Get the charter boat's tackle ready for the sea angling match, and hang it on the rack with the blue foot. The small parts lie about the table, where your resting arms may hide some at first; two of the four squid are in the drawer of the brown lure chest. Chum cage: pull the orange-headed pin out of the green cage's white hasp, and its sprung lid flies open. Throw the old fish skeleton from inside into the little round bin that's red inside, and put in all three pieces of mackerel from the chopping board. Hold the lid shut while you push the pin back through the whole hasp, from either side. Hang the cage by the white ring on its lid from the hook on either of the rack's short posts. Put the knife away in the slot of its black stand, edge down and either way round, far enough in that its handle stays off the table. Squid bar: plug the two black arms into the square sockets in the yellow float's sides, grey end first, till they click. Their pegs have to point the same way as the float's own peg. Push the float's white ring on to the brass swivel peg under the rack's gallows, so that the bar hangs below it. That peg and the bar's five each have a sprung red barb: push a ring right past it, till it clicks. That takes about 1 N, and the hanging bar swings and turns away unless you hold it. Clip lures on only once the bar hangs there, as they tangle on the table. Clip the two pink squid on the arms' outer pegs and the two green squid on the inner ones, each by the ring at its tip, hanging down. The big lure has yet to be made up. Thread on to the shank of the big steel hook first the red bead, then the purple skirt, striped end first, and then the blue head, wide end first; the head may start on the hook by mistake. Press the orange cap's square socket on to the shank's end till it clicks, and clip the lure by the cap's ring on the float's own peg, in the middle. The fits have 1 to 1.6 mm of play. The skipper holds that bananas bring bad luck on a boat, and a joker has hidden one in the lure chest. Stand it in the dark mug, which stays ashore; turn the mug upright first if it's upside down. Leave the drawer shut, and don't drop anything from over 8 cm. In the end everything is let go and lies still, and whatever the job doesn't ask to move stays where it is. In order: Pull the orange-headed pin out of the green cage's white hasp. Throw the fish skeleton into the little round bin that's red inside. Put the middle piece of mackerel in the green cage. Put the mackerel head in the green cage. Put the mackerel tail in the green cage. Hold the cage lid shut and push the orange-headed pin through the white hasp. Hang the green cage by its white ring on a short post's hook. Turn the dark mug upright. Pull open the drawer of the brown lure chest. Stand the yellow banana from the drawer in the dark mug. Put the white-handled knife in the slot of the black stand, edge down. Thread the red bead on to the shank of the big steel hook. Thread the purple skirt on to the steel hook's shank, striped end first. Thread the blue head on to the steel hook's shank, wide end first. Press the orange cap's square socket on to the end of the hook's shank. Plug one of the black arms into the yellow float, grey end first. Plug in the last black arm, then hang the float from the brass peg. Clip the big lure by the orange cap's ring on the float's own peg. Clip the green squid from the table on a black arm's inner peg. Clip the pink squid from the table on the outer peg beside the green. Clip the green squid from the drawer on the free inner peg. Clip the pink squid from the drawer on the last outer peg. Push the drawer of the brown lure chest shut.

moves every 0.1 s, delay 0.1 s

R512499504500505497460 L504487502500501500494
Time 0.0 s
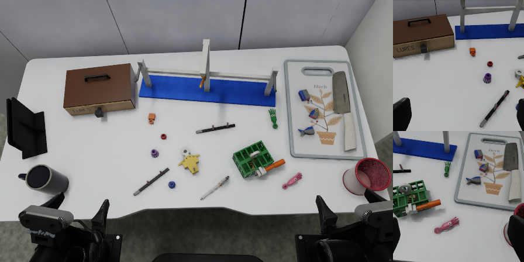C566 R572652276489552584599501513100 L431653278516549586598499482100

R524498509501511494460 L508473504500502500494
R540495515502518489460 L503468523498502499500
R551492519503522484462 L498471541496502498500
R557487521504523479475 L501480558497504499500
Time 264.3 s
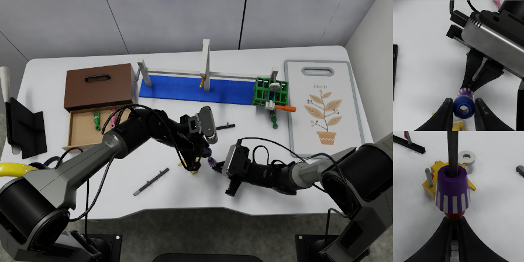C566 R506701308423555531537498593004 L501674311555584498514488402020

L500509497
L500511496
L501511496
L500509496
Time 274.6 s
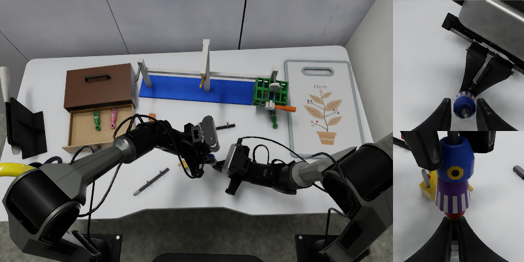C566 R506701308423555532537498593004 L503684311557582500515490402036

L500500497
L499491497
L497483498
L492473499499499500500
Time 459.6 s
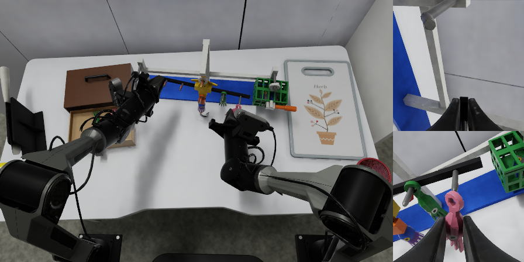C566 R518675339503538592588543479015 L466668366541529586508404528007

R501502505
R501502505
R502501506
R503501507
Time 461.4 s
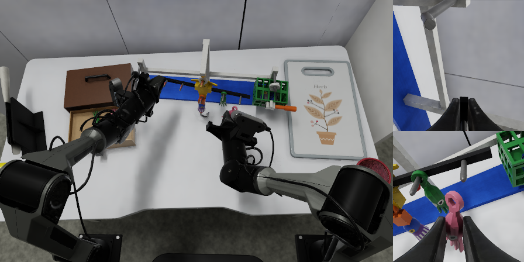C566 R516676337499539592589543483015 L467668366541529586508404528007

R506496494
R506497500
R506497503
R507497506
R506498508
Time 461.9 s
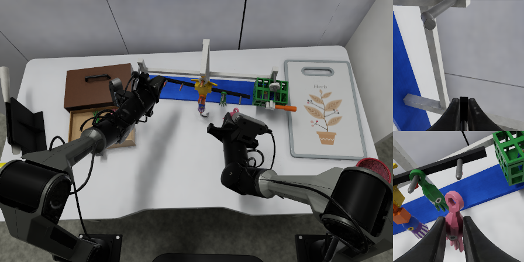C566 R517676337500539592589543482015 L467668366541529586508404528007

R504498506
R501498503
hold
hold
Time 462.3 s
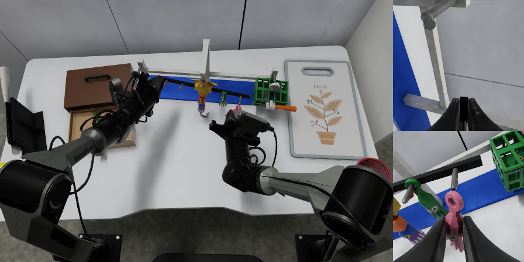C566 R518676338501538592588543481015 L467668366541529586508404528007

hold
R500499502
R500499503
R500499504
R501499505
R501500506
R501501506
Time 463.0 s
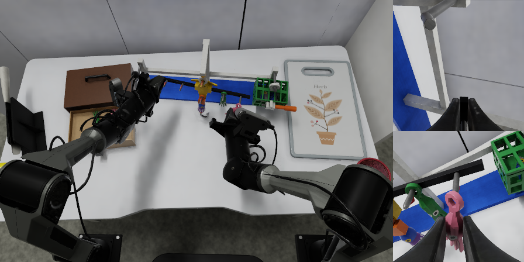C566 R518675340501538593588544481015 L467668366541529586508404528007

R501502507
R502503507
R502503508
R500500500
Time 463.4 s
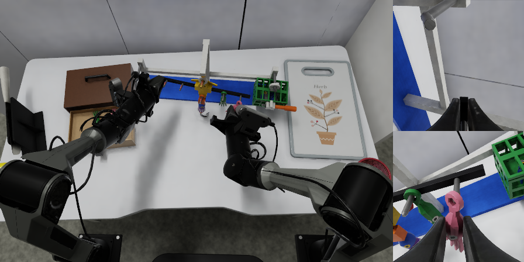C566 R519675342501538593588544482015 L466668366541529586508404528007

R500500500
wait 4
R498500492
R496500485
R496500482
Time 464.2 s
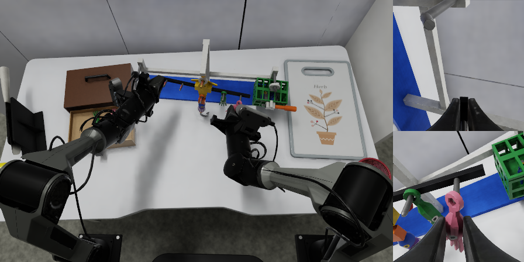C566 R518675341501538593588544481015 L466668366541529586508404528007

R497500480
R502499486
R505498492
R507497499
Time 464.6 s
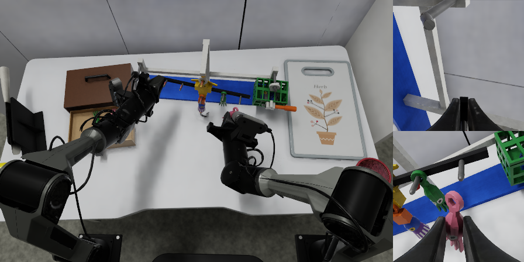C566 R516676337499539592588543482015 L466668366541529586508404528007

R507498503
R507498506
R507498508
R504498506
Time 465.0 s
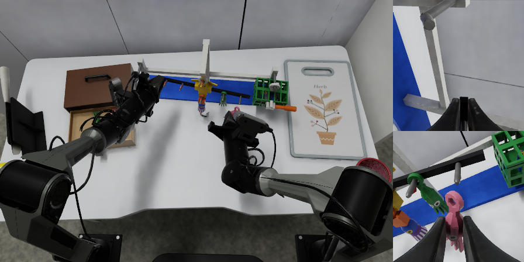C566 R518676338501539592588543481015 L466668366541529586508404528007

R501499503
hold
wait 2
R501501501
R501501502
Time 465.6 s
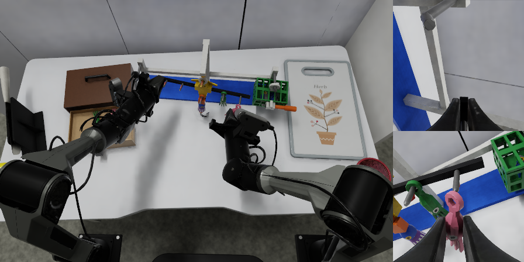C566 R518675339501538592588543482015 L466668366541529586508404528007

R501502504
R501502505
R501502506
R503502507
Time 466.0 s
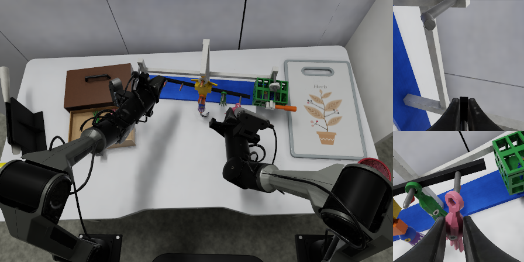C566 R517675340500538593589543483015 L466668366541529586508404528007

R504502508
R506502509
R500500500500500500490
R500500500
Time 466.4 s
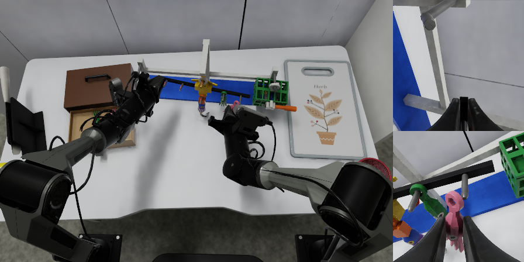C566 R517675342498538593589543484015 L466668366541529586508404528007

hold
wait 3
R501500491
R501500483
R504500481
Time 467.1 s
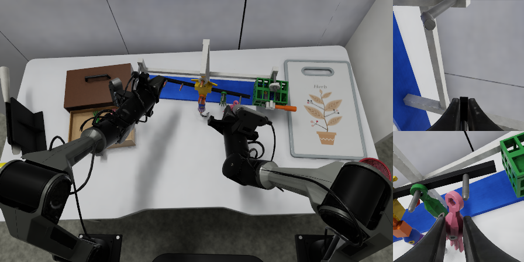C566 R516676340498538592589543484015 L466668366541529586508404528007

R506498482
R506496488
R505496493
R504497500
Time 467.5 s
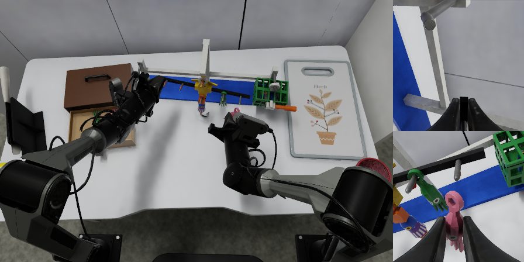C566 R517676336499539592589542484015 L466668366541529586508404528007

R504497504
R505497507
R504498509
R501498507
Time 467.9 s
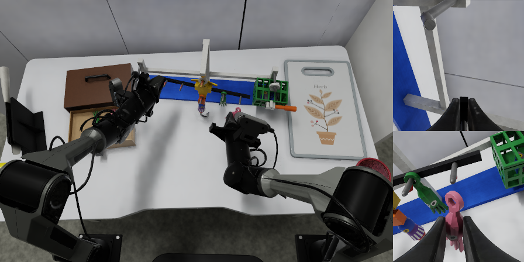C566 R518676338500538592589542483015 L466668366541529586508404528007

R499498503
R498499501
hold
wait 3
R498499502
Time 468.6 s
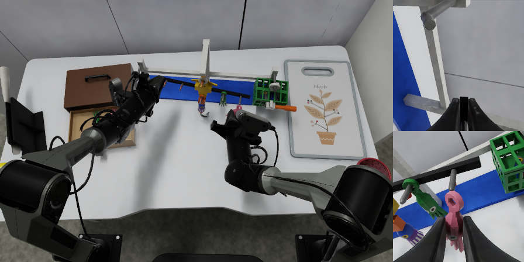C566 R518676338500538593589542483015 L466668366541529586508404528007

R498499503
R499499504
R500500505
R500501506
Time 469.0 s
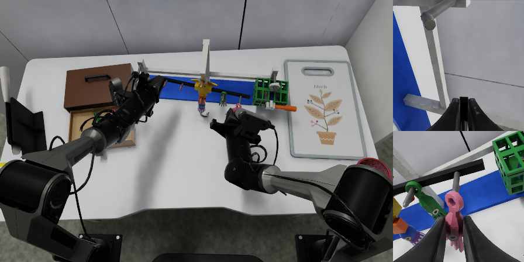C566 R518675339499538593589543483015 L466668366541529586508404528007

R501502507
R502503508
R502503508
R500500500
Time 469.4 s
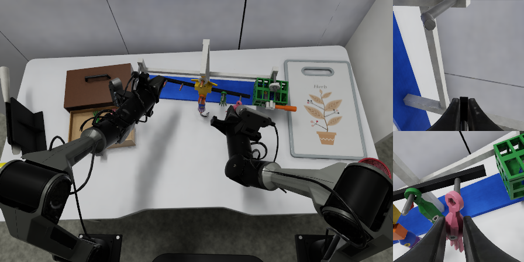C566 R519675342499537593589543483015 L466668366541529586508404528007

R500500500
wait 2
R499500496
R498500492
R497499487501497499490
R497498483501496498490
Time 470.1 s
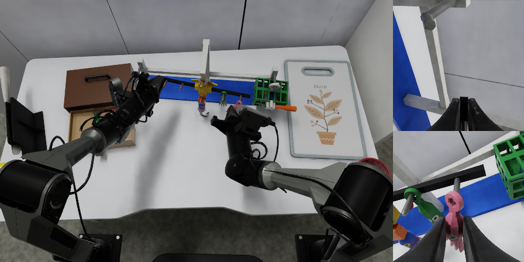C566 R518675341499537593589543484015 L466668366541529586508404528007

R499499483503487494490
R501497486506479490490
R501496489508471487490
R502496491509467486490
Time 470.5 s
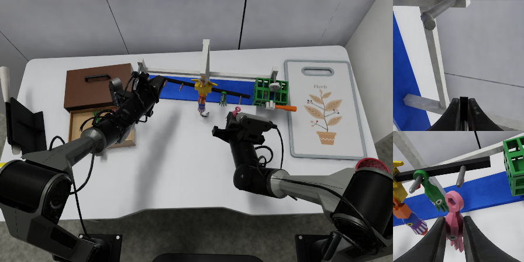C566 R518675336483535592594535504015 L466668366541529586508404528007

R502497490509465485490
R501498489509464484490
R500498491508467486490
R500499492507470487490
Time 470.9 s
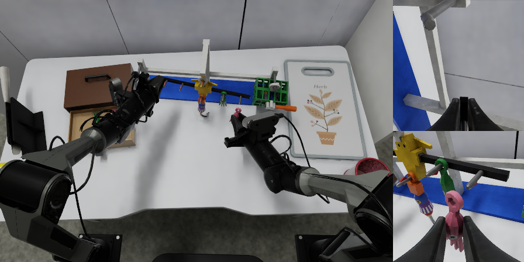C566 R521675335454532583589516543015 L466668366541529586508404528007

R501500500505480492490
R501501506502489496490
R501499506501496499490
R500499504
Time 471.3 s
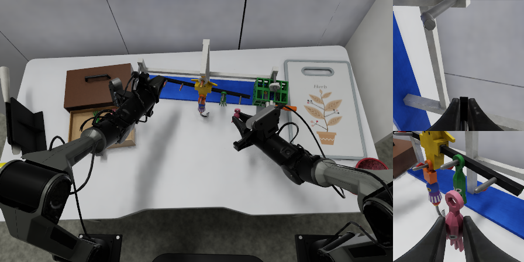C566 R521675336442533575581508559015 L466668366541529586508404528007

hold
hold
hold
R501502504
R502503506
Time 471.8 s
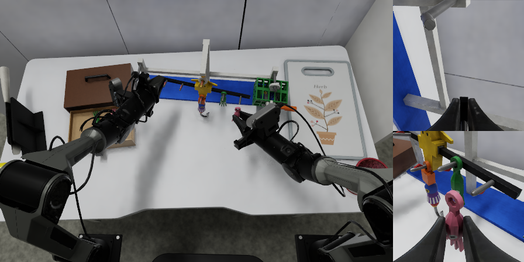C566 R522675336442533575581507559015 L466668366541529586508404528007

R503502507
R501499507
R500497505
R499497503
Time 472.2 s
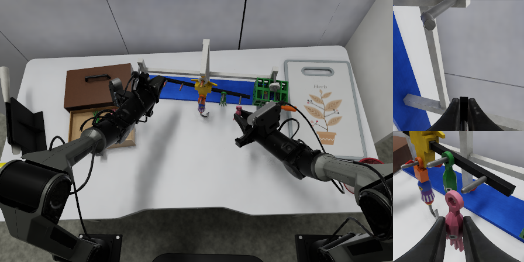C566 R523677338443534575581507558015 L466668366541529586508404528007

R499497502
R499497501
R498496501
R498496501
R498496501
R498496501
R498496501
R499496501
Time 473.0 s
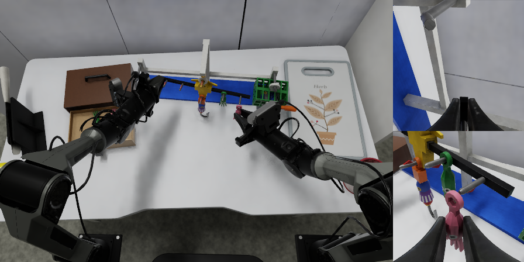C566 R523677339443534575581508558015 L466668366541529586508404528007

R499497500
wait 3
R500499501
R500498502
R501499504
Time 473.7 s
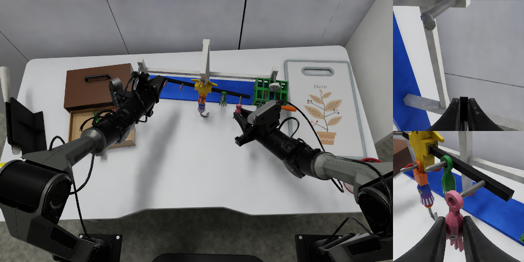C566 R522676339442533575581508558015 L466668366541529586508404528007

R502499505
R502501507
R502502507
R502502508
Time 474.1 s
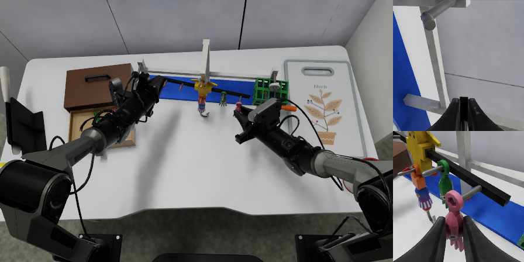C566 R523676341442532575581508558015 L466668366541529586508404528007

R502501509
R502501507
R502501508
R502501509
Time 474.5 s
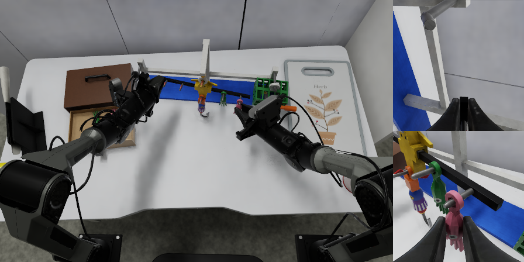C566 R523676343442532575581509558015 L466668366541529586508404528007

R502501508
R502501508
R502502508
R502502507
